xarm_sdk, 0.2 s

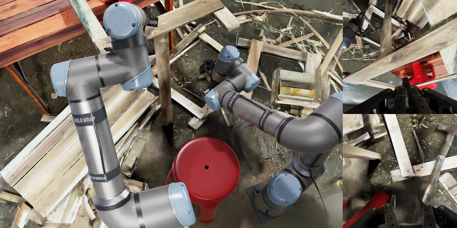R 505 -218 233, -6 17 -98, 27 -95 -18, 44. L 558 63 824, 61 -24 -76, 42 91 4, 2. Camera -109 200 1606, 40 -14 -91, -34 -94 0
right.set_servo_cartesian([505.5, -217.8, 233.2, -169.8, 0.6, 16.1])
right.set_gripper_position(430)
left.set_servo_cartesian([558.3, 63.3, 823.7, 176.7, 40.7, 152.9])
left.set_gripper_position(20)

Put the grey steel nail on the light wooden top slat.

right.set_servo_cartesian([593.4, -271.2, 187.2, -175.0, 4.8, 5.3])
right.set_gripper_position(432)
left.set_servo_cartesian([579.6, -1.8, 807.7, 179.5, 42.5, 158.8])
left.set_gripper_position(0)
